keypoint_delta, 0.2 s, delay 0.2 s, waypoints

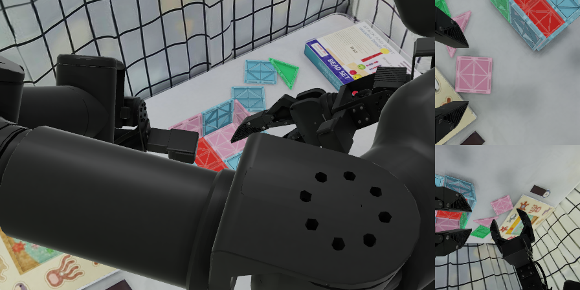R 40 684 572, -81 59 7, -49 -73 48, 29. L -147 818 539, 4 100 -2, -13 -1 -99, 87. Camera 872, 0 77 64, 100 0 0

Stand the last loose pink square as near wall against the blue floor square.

R500501500502502499498495504 L503512496489502500499498508
